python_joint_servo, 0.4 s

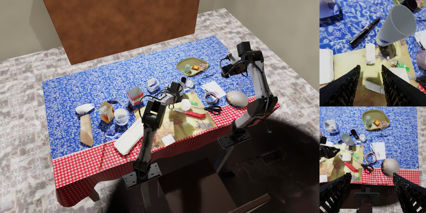R joints -14 77 99 -85 -7 -13, 272 -355 322, 47 1 -88, 0 -100 -1, 90. L joints -45 125 90 -19 -5 -31, 400 -70 61, 47 -36 -80, -28 -93 25, 48. Camera -420 383 1233, 55 -23 -80, -39 -92 0
right.servo_j([-0.246, 1.336, 1.731, -1.483, -0.116, -0.221])
right.gripper.move(0.090)
left.servo_j([-0.785, 2.178, 1.572, -0.325, -0.087, -0.543])
left.gripper.move(0.048)

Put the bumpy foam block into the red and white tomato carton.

right.servo_j([-0.137, 1.340, 1.616, -1.379, -0.129, -0.275])
right.gripper.move(0.075)
left.servo_j([-0.787, 2.283, 1.572, -0.225, -0.089, -0.543])
left.gripper.move(0.049)
